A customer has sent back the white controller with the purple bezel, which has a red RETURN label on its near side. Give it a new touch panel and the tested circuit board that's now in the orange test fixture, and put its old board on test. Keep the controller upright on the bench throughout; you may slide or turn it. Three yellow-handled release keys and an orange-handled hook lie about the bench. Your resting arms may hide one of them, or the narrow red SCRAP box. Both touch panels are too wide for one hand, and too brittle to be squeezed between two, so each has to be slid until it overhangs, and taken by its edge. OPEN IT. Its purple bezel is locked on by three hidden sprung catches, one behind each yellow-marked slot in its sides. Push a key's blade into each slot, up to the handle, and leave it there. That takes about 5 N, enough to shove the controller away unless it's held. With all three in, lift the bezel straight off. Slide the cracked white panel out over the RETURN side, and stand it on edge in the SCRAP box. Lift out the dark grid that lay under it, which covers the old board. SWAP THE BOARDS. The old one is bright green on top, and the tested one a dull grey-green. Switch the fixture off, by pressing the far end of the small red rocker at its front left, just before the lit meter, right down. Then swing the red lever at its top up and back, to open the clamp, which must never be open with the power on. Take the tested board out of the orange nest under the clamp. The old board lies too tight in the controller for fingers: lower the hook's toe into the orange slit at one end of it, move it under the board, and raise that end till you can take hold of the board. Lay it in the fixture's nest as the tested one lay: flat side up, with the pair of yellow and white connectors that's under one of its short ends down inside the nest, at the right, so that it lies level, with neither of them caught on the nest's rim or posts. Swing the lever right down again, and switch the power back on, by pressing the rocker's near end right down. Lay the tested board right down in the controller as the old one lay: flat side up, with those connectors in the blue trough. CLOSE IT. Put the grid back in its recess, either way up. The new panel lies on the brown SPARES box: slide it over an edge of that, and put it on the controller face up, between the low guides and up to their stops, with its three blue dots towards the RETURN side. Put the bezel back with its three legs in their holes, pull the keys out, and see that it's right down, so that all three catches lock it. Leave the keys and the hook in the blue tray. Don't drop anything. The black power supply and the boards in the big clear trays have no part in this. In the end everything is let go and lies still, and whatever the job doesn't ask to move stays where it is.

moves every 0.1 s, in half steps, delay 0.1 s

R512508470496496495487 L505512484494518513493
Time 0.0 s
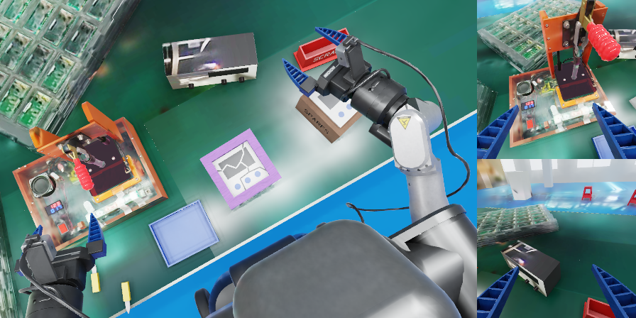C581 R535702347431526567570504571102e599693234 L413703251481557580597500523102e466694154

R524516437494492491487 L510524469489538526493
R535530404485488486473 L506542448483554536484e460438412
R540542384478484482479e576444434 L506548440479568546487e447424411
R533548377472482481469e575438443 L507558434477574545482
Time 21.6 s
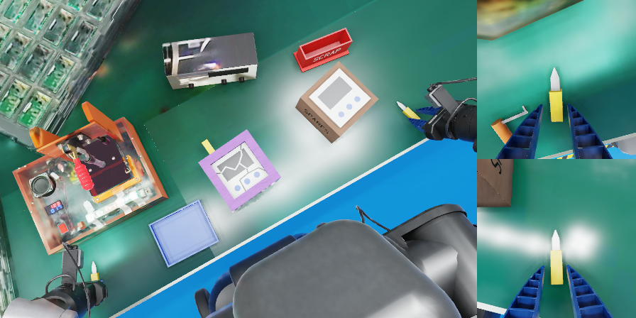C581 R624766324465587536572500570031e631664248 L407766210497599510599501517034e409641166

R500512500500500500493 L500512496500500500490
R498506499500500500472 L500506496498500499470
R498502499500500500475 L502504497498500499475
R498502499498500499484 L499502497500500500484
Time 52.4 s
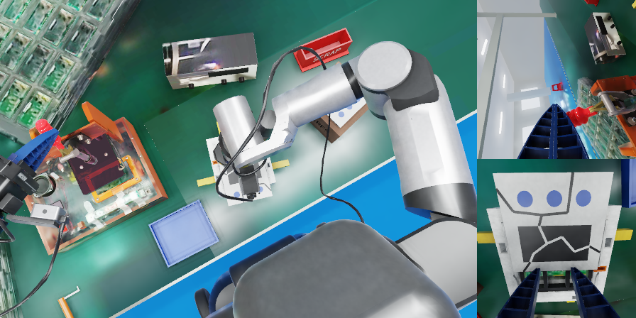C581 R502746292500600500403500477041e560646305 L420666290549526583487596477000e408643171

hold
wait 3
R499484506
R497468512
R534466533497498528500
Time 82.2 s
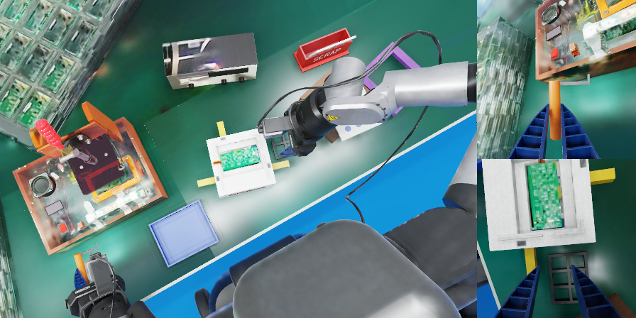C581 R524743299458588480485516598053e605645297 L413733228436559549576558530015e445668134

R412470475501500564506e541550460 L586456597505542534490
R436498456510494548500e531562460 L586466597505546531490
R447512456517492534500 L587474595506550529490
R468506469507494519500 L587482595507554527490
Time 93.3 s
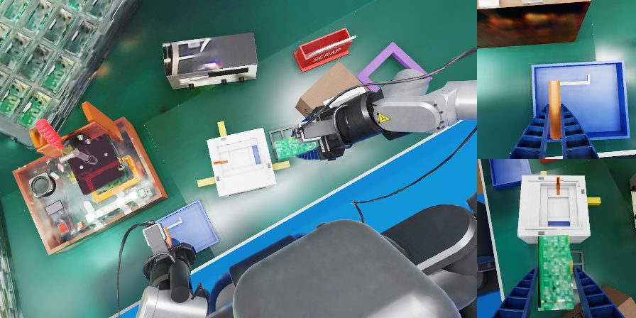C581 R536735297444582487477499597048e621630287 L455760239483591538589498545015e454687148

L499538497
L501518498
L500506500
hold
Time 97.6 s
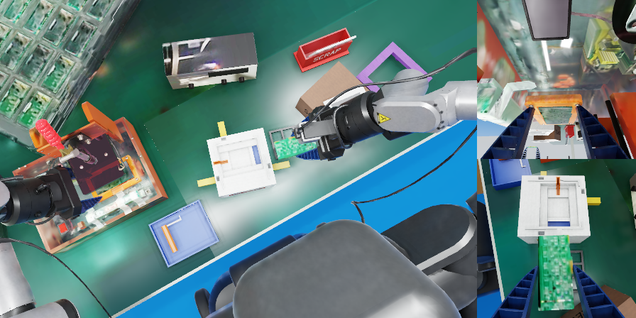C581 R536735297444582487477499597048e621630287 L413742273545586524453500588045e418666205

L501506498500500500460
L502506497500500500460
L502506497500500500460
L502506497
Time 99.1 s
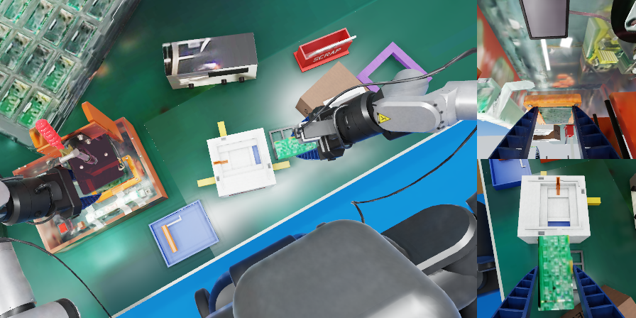C581 R536735297444582487477499597048e621630287 L413741273544586524453500588045e418666205

L500480500
L500474500
L490458454489488503490
L481446409478474505490
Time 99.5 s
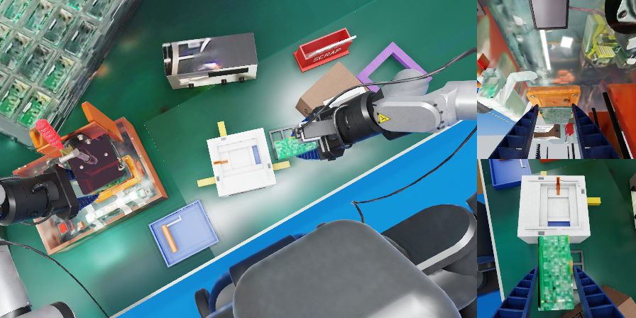C581 R536735297444582487477499597048e621630287 L412735270543587523449503586045e416664199

L519456397475474506490
L564464410478478505490
L603484443489490503490
L618498471495498501490
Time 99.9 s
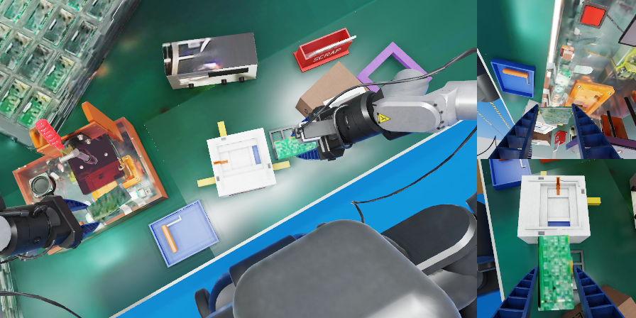C581 R536735297444582487477499597048e621630287 L423727253536592516434512574045e413662181

L628510494500504500490e519536481
L629512508505508499490e524548498
L631514519508510495490
L627516526508514498490
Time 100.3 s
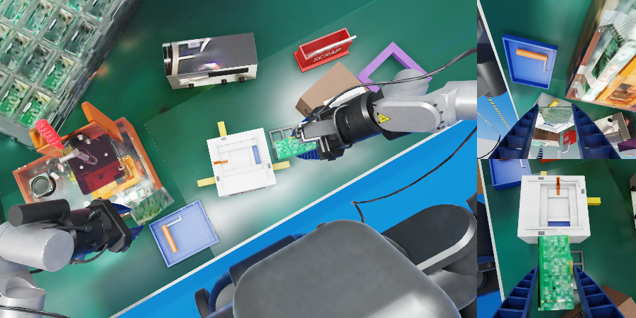C581 R536735297444582487477499597048e621630287 L449730254537591517437511577045e417669179

L625518537510518499490
L623518545511520497490
L618520556511526497490
L613520564513530498490
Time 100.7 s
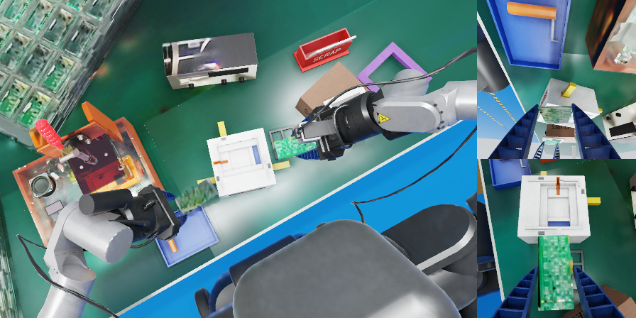C581 R536735297444582487477499597048e621630287 L473734263540590518449506586045e424678191

L594522581510532499490
L579526593506534501490
L549526600505532503490
L529524598501530503490
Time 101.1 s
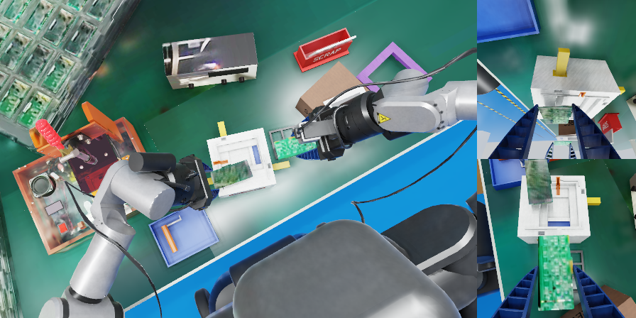C581 R536735297444582487477499597048e621630287 L489740281544589513471500596045e433681210

L511520556498514503490
L506516518
L501514498
L501504498
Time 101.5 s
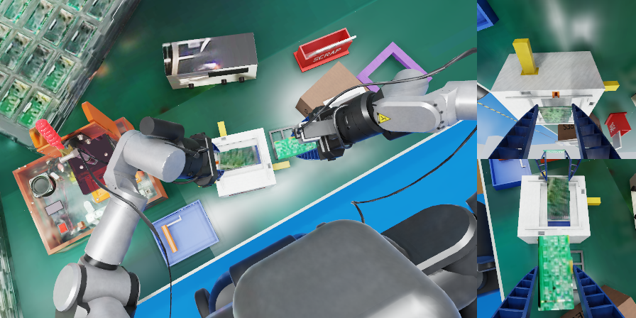C581 R536735297444582487477499597048e621630287 L491743288543590510477500597045e439680221

hold
hold
L504506500
L509512501
L507516500
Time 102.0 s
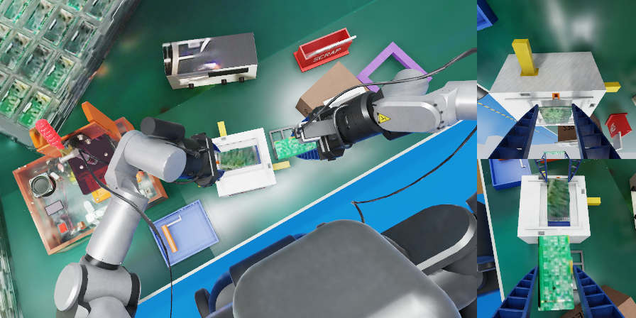C581 R536735297444582487477499597048e621630287 L491744289543590510477500597045e439680221

L503516499
L501516498
L503514499
L503512499
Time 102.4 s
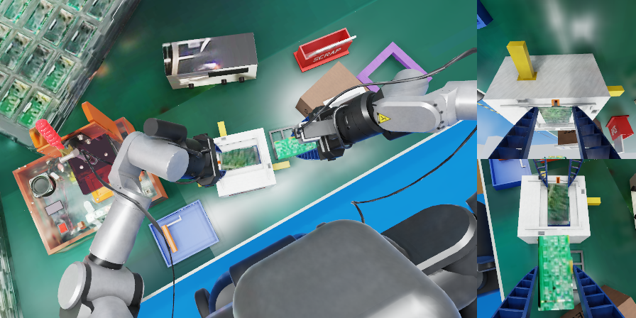C581 R536735297444582487477499597048e621630287 L492747289543590510477500597045e440681221

L503508499
L504504498
L504502500
L503502499
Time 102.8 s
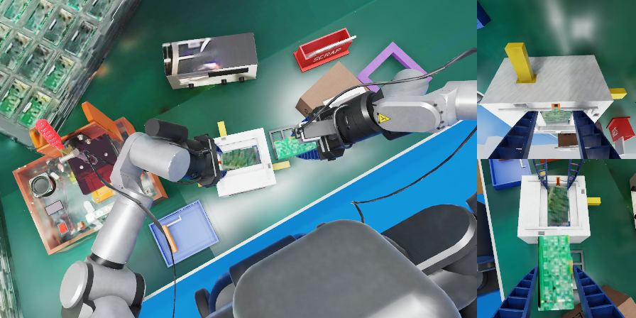C581 R536735297444582487477499597048e621630287 L492748289543590510477500597045e441681221

hold
hold
hold
L500500500501500498514
L500500500501500498509
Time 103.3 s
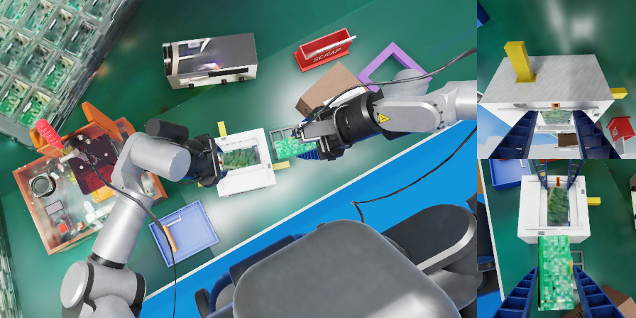C581 R536735297444582487477499597048e621630287 L492748289543590510477500597046e441681221

L501500498500500500507
L503498499
L498476499
L496454500
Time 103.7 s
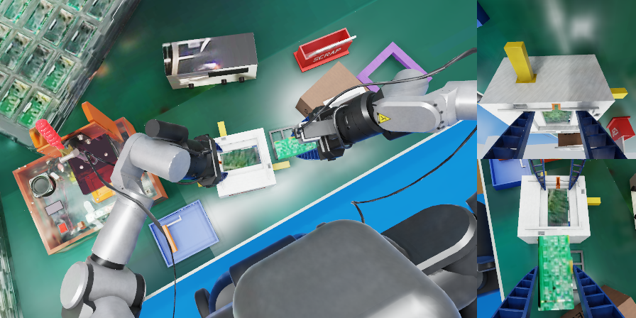C581 R536735297444582487477499597048e621630287 L492747288543590509477501597054e441681221

L547444512497490486500
L601446519493480473500
L624446520499490478506
L622448516504498490506
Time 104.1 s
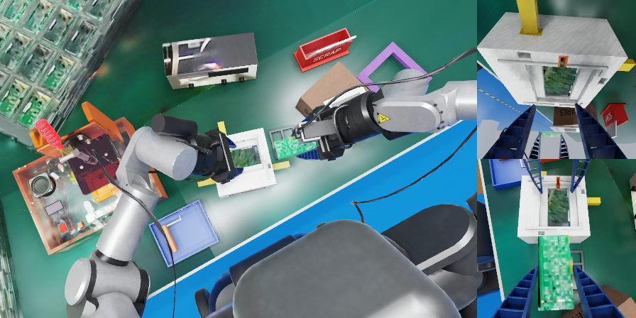C581 R536735297444582487477499597048e621630287 L508736291553584511468507595056e445681225

L602462518509510505500
L581478517514522516500
L540492511508514510500
L512496503
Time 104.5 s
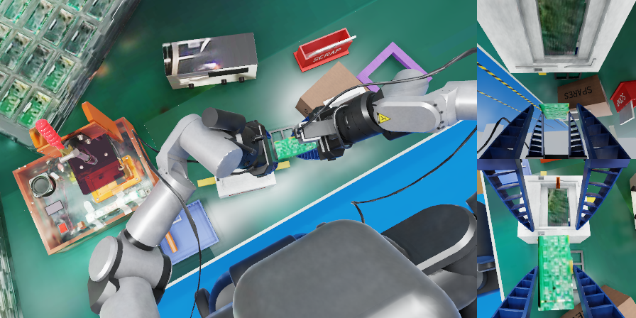C581 R536735297444582487477499597048e621630287 L525731294550586513477499597059e453680231

hold
hold
hold
L507506500498500503500
L513516501497498505500
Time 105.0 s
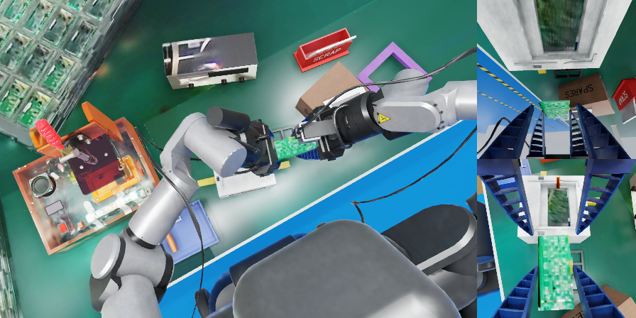C581 R536735297444582487477499597048e621630287 L525731294549586512476500597059e454679232

L512516500
L504514500e489488507
L502510501502500501494e483484508
L496508500501502503494
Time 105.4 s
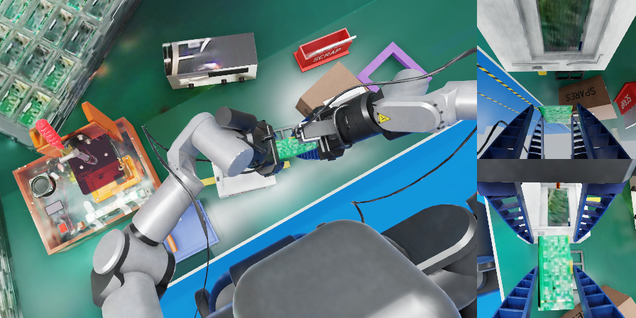C581 R536735297444582487477499597048e621630287 L526734294548587512475500597057e455678233

L500504500500502500460
L500502500500500500460
L500500500500500500460
L500500500500500500460
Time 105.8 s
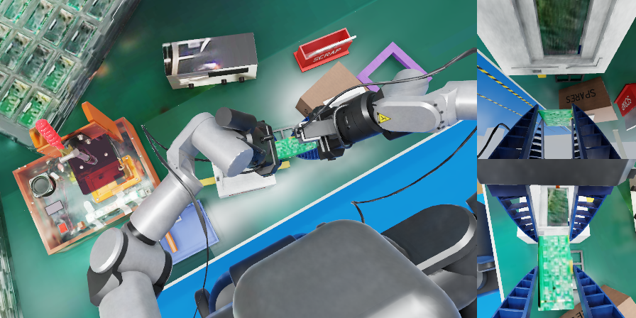C581 R536735297444582487477499597048e621630287 L526735294548587512476500597045e454677234

L500500500500500500460
hold
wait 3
R500500500500500500514
R500498500500500500512
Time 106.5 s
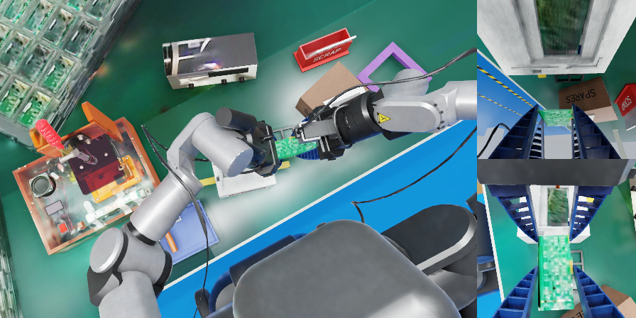C581 R536735297444582487477499597049e621630287 L526735294548587512476500597045e454677234

R502498501500500500510
Le487486506
R516488505 L475496494e466484498
R528476508 L448492489
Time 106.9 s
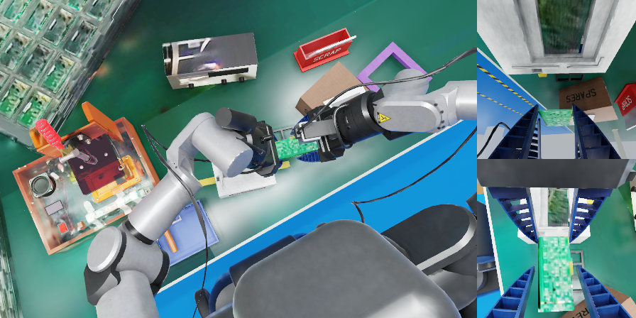C581 R537733297444582487477499597059e621629288 L524734294548587511476500597045e449677231

R546478547489516472488 L451498449517500492490
R556482586475530445488 L465506408530502481490
R565484593489526442479 L438506394517500484490
R581494571500522442485 L410490410504496490490
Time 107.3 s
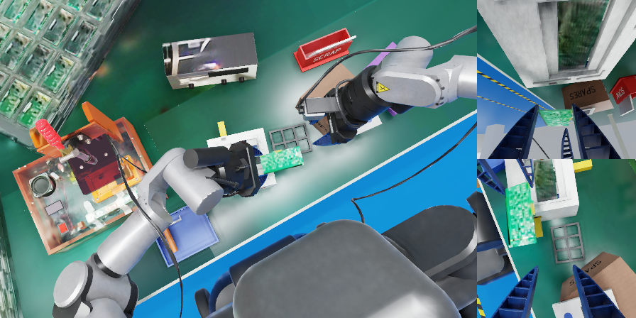C581 R550730309470594484495516599041e617629291 L513734279555580522476489597045e434679214

R522544525514500466480 L392478432498494492490
R445586502527478493487 L387480436494494494490
R417604468518470502493 L382480447492492498490
R418604462510472504500e444606515 L381482449489492498490e459454421
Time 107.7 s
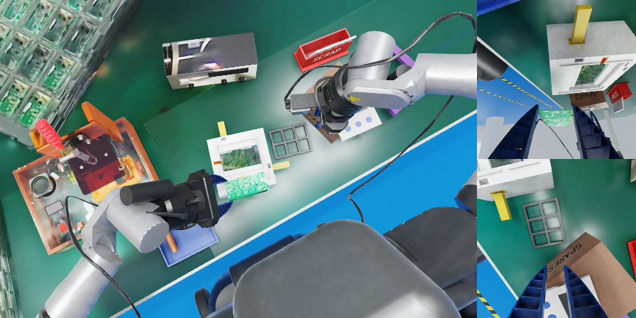C581 R547744312486599497489502599022e609638296 L490730266558578522472493596045e420673193

R438592467504478500500e452594506 L378482454488492500490e468454429
R461578464499484497500 L376486454488490500490
R483542482499492497500 L374486461489490503490
R498516492 L373490462486490503490
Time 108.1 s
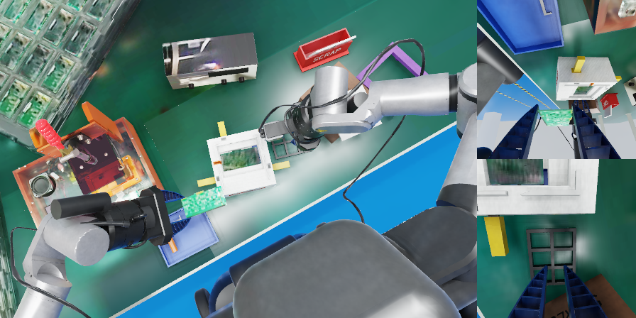C581 R537759306486599497476500597022e601652298 L465726256557580519467501595045e413663181

R503504502 L373490467487490502490
L371494470487490502490
L368498478488490504490
L370498486488490504490
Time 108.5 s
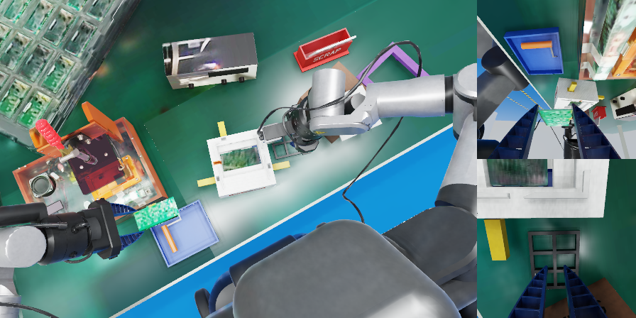C581 R537759306486599497477500597022e600653298 L438725250555583514462509592045e411656179

L371506503491488506490e500510538
L375516517493488507490e504518559
L410532555502492508490
L437544588510494511490
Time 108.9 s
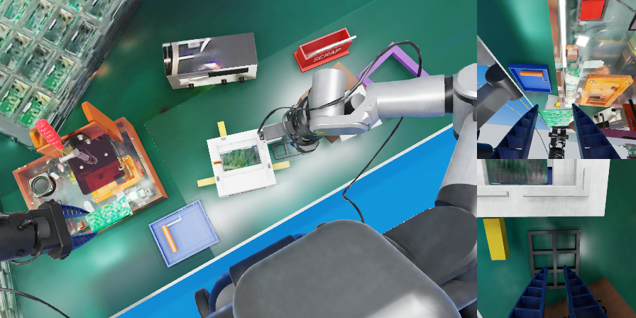C581 R537759306486599497477500597022e600653297 L413729253548586515455510589045e411658188

L486548599515498507490
L519542596516498505490
L522534560511500502490
L511524528
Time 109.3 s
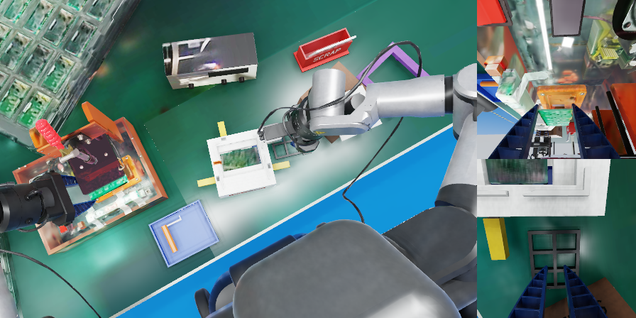C581 R537759306487599497477500597022e600653297 L413738271545586524454500589045e415662201

L502514508
L502504504
hold
hold
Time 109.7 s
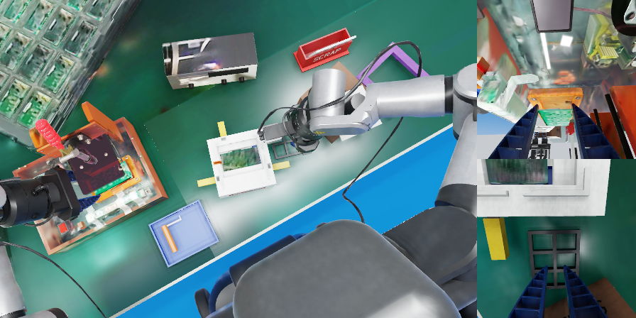C581 R537759306486599497477500597022e599654297 L413739272545586524453500588045e416663204

hold
R498518499 L497504501
R499538497 L495510501499502502490
R502536497 L497512501
R503526499 L502512501
R500516500500500500491 L500508500500500500514
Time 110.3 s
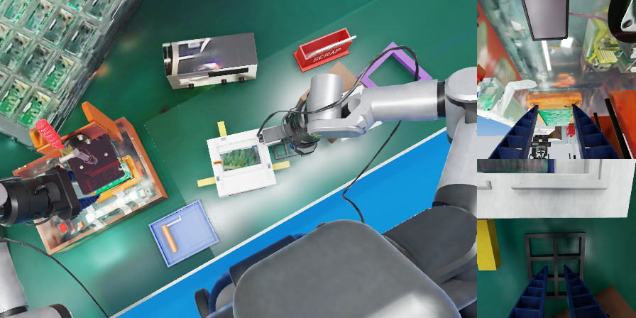C581 R537766306486599497477500597022e598656297 L413741272544586523454500589045e417663205

R501510498500500500491 L500502500500500500509
R500504500500500500482 L501500498498500499507
R500502500500500500485
R500500500500500500495 L493488496
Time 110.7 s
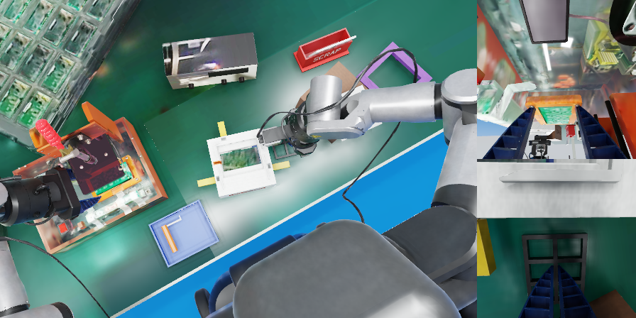C581 R537767306486599497477500597006e598657296 L412742272545586523454500589054e417663205

R500500500500500500495 L486476492
R500500500500500500495 L489482495
L497494501
hold
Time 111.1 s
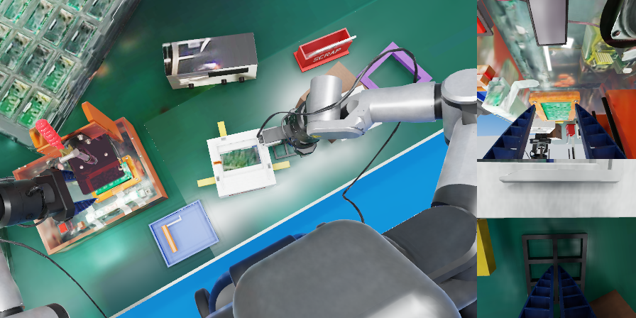C581 R537767306486599497477500597006e598657296 L410739271545587523454500589054e416662205

hold
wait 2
R500472500 L492484490
R500444500 L481470481
R490398505507498497495 L457430483509508515488
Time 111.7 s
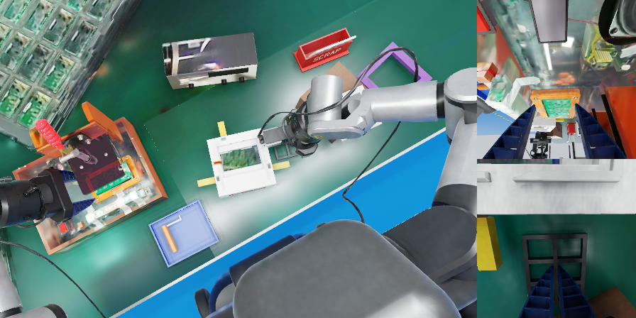C581 R538762306487599497477500597006e599654297 L409736270545586523454500589054e414659202

R481368507514498492495 L445396490518518528488
R465358493515494495495 L441382501530524532480
R459362479513490498495 L444386508535526531485
R433394457503488507495 L447390517545526530479e489478442
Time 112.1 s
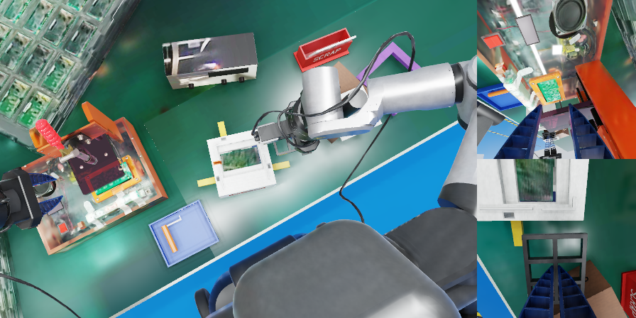C581 R534736303493600504474494596006e597645301 L397713270531589534472474592030e409652191

R407424441496486514495 L451392526555526529485e496494441
R389486444492492516495 L461402533564524525483
R381536458493500519495 L473406537570524524490
R398564475495512511495 L497414540571526522491
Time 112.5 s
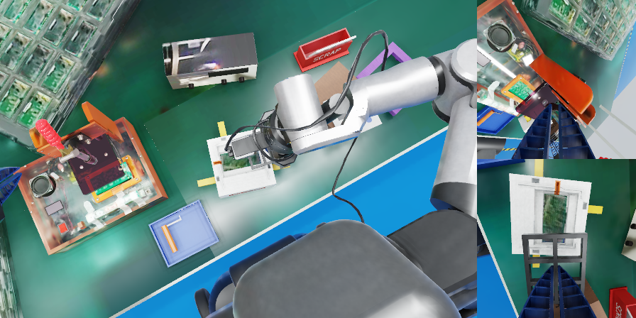C581 R512731293481598501470494595005e587647304 L389690278524570567500431572003e409652181

R415572486500518504495 L520414545573526519500
R453552492499510502495e451526496 L557434553548528510500
R488530493e483502501 L586452562522532506500e507528554
R501510505 L589470561501530505500e498504572
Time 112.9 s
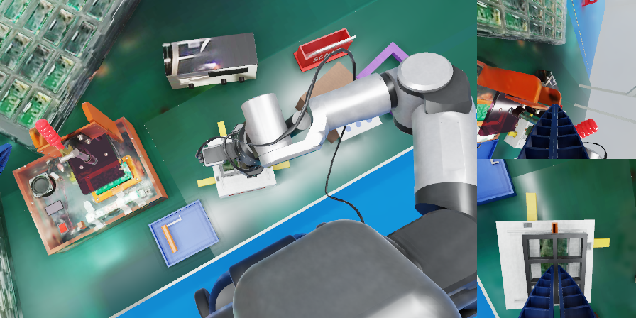C581 R501742291479598501478494597005e577655303 L400676289536545582520411540000e412659181

L573490554487522502500
L536498529490512501500
L511498509
hold
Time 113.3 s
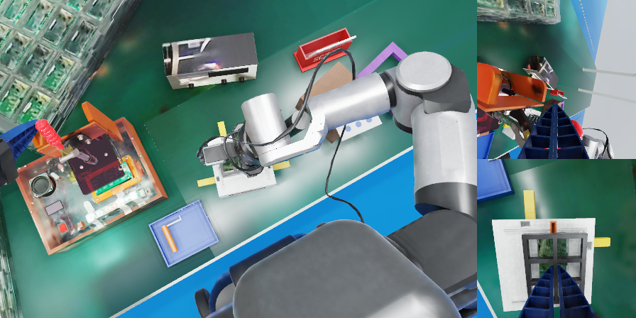C581 R501742292479598501478494597005e576655303 L409675296544550575525413543000e411658191

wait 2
R502504501 L508512514
R502510501 L516522528
R504516500 L522524537
R504516498 L521524539
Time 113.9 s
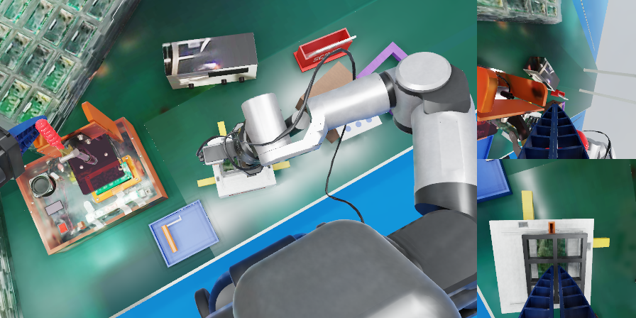C581 R501743292479598501478494597005e576655303 L411679300543550575525414543000e412659192

R508512495 L526494507
R510508492 L530464474
R509510494500500496495e493492503 L529462452
R507510497497500493495e485492505 L528474447
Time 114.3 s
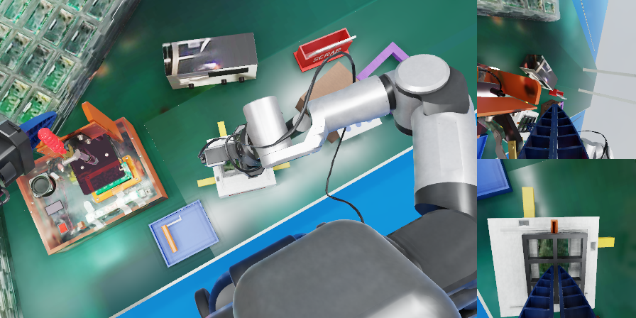C581 R503746291480598502478494597006e576656303 L417674298543550575525413543000e412660189

R501510498495500492495 L528488442
R500510500495500492495 L528492442
R500508500495500492495 L528506442e514520446
R500506500495500492495 L527516444e520526449
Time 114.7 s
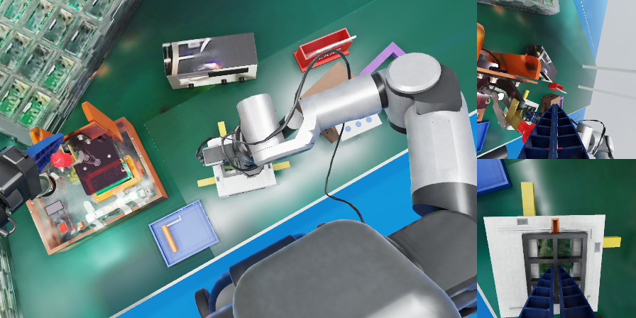C581 R503747291485599498478498598006e573655303 L423672286543550575525413543000e413661177

L524532449
L521540454
Re495486504 L517552464
Re494486506 L512558472
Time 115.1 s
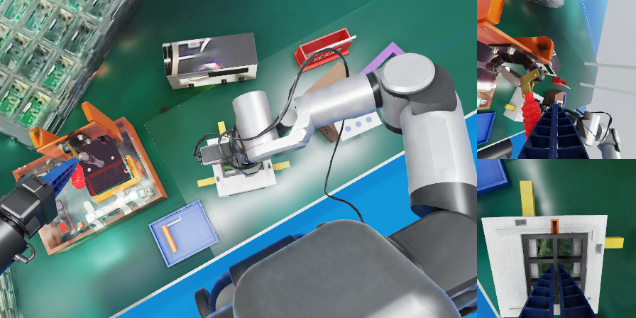C581 R502748291487599497478500598006e571655303 L428680277543550575526413543000e417666168

L508544484
L505528491
L502518497
L501516498
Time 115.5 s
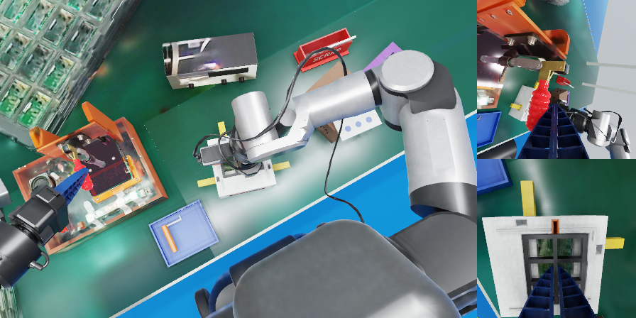C581 R502748291487599497478500598006e570654304 L429687275543550575525413543000e421670165

L500514500
L499514497
L499514497
L500514496
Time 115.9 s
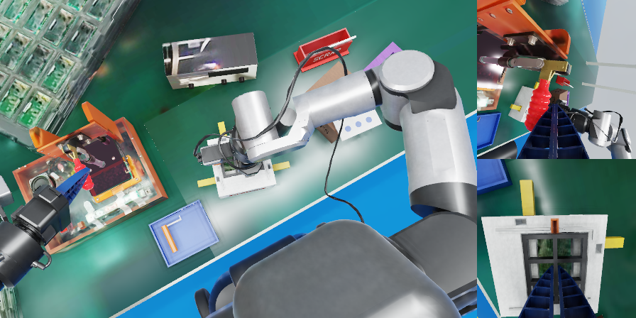C581 R502748291487599497478500598006e570654304 L429687275543549576525413542000e421670164

L499514495
L499514495
L499514495
L499514495
L499514495
L499514495
R500500500500500500514 L488496474
R500500500500500500513 L476478455
R500500500500500500509 L467462450
L467458450
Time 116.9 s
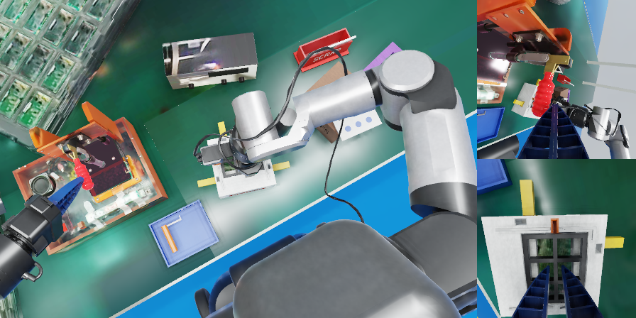C581 R502748291487599497478500598017e570653304 L425683268544550575525413543000e421668160

R500476500 L455528454484486504500
R500452500 L442596460469474509500
R482416484481498528500 L443622458464474509500
R468392464461496556500 L444622457466474510500
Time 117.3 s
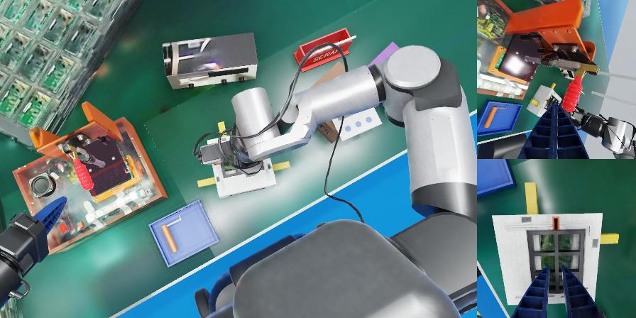C581 R501738288479597489476505597017e578650304 L414696259531564570522424561000e422665155

R511396481448514555500 L442624457466472510500e508504491
R553412495437524541500 L444622457464472509500e503508502
R546456514464520520500 L470568477481484505500
R565474523464528513506 L470566480481486505500
